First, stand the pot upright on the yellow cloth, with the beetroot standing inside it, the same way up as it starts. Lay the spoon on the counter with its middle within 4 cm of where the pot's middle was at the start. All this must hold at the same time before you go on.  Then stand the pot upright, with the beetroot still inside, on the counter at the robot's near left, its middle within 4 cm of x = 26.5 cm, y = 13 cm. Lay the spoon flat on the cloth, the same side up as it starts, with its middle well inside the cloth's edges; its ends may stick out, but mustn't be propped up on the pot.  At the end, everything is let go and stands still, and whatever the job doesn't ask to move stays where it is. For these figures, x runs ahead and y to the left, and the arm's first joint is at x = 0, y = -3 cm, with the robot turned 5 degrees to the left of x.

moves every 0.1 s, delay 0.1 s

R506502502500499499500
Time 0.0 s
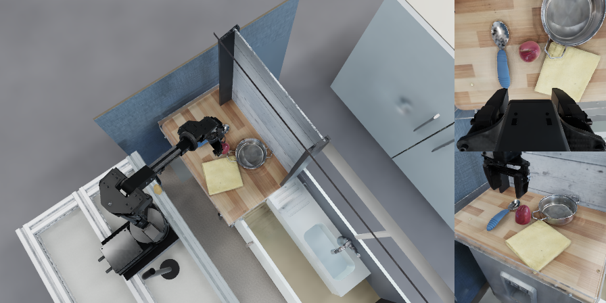C575 R489749323501600503452498588051

R511504505501498499500
R518511505501496499500
R524516505501495499500
R526517505500493499500
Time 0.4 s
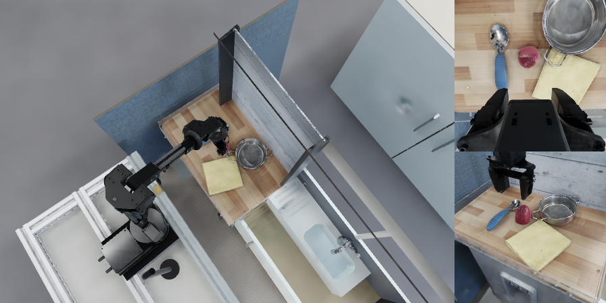C575 R492752324500600502446498584051

R525517504500492499500
R522515505500490499473
R520513504500490499473
R513508503500495499485
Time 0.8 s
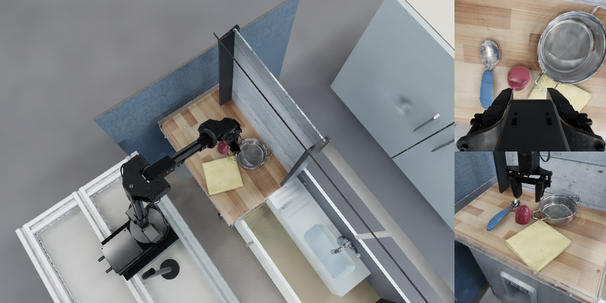C575 R501758326500600501434499575033

R511507502500496499500
R512507503501495499500
R511507503501496499500
R510506503501498499500
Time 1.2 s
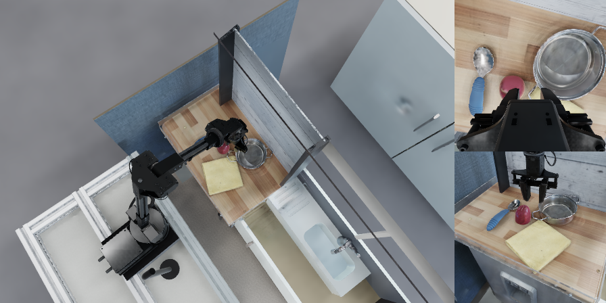C575 R505761326499600501428499569025

R509504503501498499500
R509505503
R506504503501499499500
R506504503
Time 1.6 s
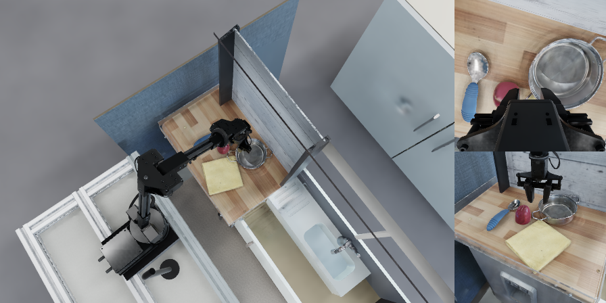C575 R507763327499600501426499567025

R506505503
R505503502
R502501501
R503499502
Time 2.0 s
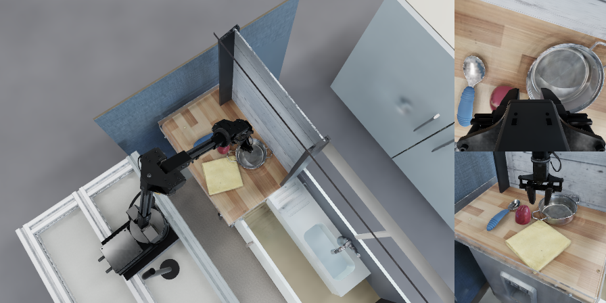C575 R508765327499600501425499566025

R503499502
R502500502
R502499502
R501499501
hold
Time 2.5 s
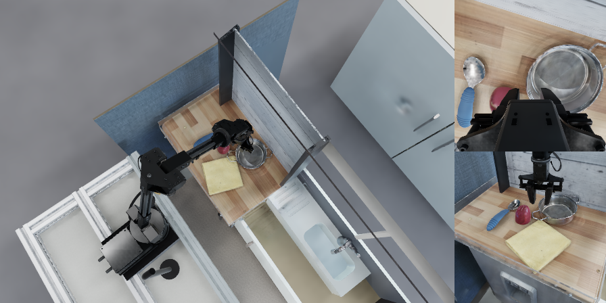C575 R508765327500600502425499566025

hold
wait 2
R500506503
R499511506
R499514506
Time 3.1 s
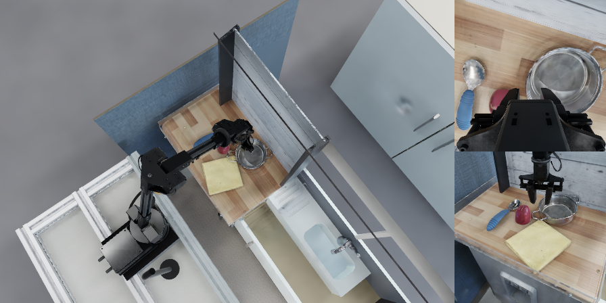C575 R509766328501600502425499566025

R499514505
R499511504
R498507503
R497503503500500501475
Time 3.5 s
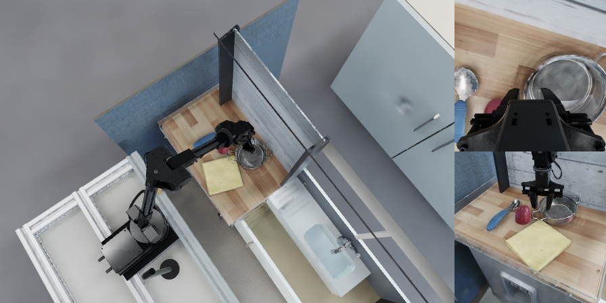C575 R510770328501600502425499566025

R497502503500500501475
R497501503500500501489
R496502501500500501494
R495502501500500501494
